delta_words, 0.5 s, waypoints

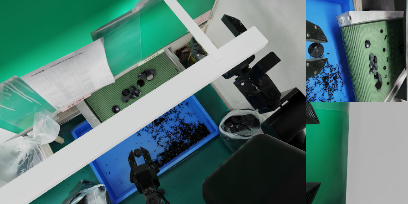R 136 604 412, -60 -14 79, 80 -5 60, 103. L -59 1009 118, -27 59 76, 94 -2 35, 31. Camera 1214, 0 95 30, 100 0 0

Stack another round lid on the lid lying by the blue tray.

R right 0 tipaway 0 L right 77 down 79 near 124 tipnear 2 cw 7 tipleft 1 close 6
